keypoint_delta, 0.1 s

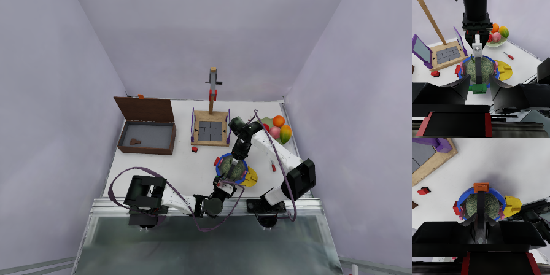R 176 819 356, 4 99 13, 89 2 -45, 18. L 120 804 239, 50 4 87, 87 2 -50, 51. Camera 973, 1 87 50, 100 -2 0

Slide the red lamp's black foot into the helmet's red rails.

R500500500516500492484500508 L467479511492513507480516503
